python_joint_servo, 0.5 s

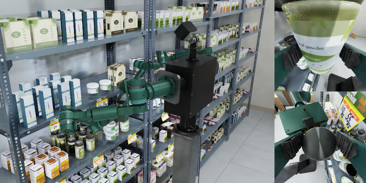R joints -17 86 19 -81 65 54 6, 356 139 353, 11 75 -65, 99 -14 0, 66. L joints 12 32 37 -117 84 28 -149, 354 141 279, 32 -92 -24, -94 -33 0, 67. Camera -710 1447 1041, 55 -76 -34, -81 -58 0
right.servo_j([-0.304, 1.499, 0.329, -1.420, 1.128, 0.934, 0.109])
right.gripper.move(0.066)
left.servo_j([0.214, 0.564, 0.641, -2.050, 1.458, 0.490, -2.602])
left.gripper.move(0.067)

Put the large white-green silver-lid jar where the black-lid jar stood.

right.servo_j([-0.304, 1.498, 0.329, -1.419, 1.128, 0.936, 0.110])
right.gripper.move(0.053)
left.servo_j([0.218, 0.564, 0.635, -2.050, 1.459, 0.487, -2.600])
left.gripper.move(0.080)
